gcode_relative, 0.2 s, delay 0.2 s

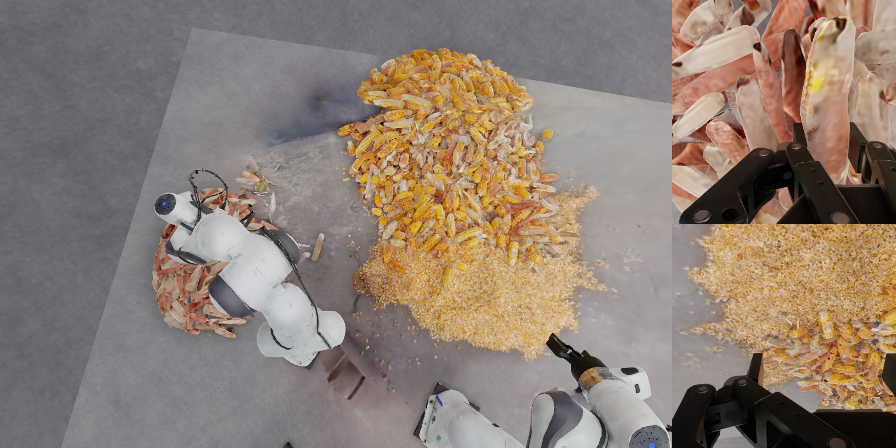R 348 -352 383, 45 0 -89, -1 100 0, 88. L 121 827 86, 0 -1 -100, -100 -9 0, 34. Camera 136 268 1374, 19 11 -98, 50 -87 0

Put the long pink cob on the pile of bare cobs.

T2 G91 G1 X0.0 Y0.0 Z0.0 A0.0 B0.0 C0.0 S0.1
